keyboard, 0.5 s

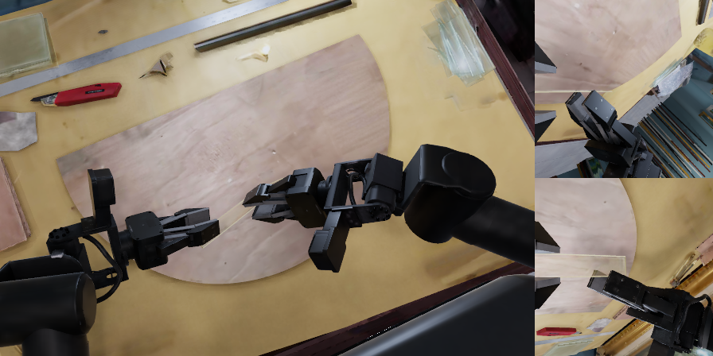R -17 706 138, -85 52 -1, -44 -72 54, 24. L -100 701 108, 89 33 32, 46 -69 -56, 35. Camera 822, 0 97 25, 100 0 0

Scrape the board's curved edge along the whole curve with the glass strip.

R> x24 L> d14 f11 s1 x35
